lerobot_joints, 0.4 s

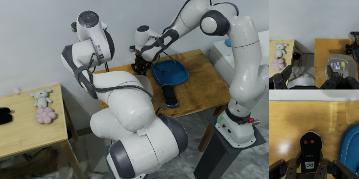R joints 19 36 15 -110 -16 143 43, 517 45 31, 0 -1 -100, 1 -100 1, 44. L joints 5 -65 6 -162 1 126 7, 354 361 413, 50 0 -87, 2 -100 1, 87. Camera -513 416 1164, 61 -19 -77, -30 -95 0
{"right_j1.pos": 18.9, "right_j2.pos": 36.4, "right_j3.pos": 15.5, "right_j4.pos": -109.9, "right_j5.pos": -15.5, "right_j6.pos": 143.4, "right_j7.pos": 43.4, "right_grip.pos": 50, "left_j1.pos": 4.9, "left_j2.pos": -64.5, "left_j3.pos": 5.5, "left_j4.pos": -161.6, "left_j5.pos": 1.1, "left_j6.pos": 126.4, "left_j7.pos": 6.9, "left_grip.pos": 99}

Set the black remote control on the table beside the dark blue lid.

{"right_j1.pos": 18.9, "right_j2.pos": 37.3, "right_j3.pos": 15.1, "right_j4.pos": -110.4, "right_j5.pos": -15.5, "right_j6.pos": 145.8, "right_j7.pos": 43.7, "right_grip.pos": 5, "left_j1.pos": 4.9, "left_j2.pos": -64.5, "left_j3.pos": 5.5, "left_j4.pos": -161.6, "left_j5.pos": 1.1, "left_j6.pos": 126.4, "left_j7.pos": 6.9, "left_grip.pos": 100}
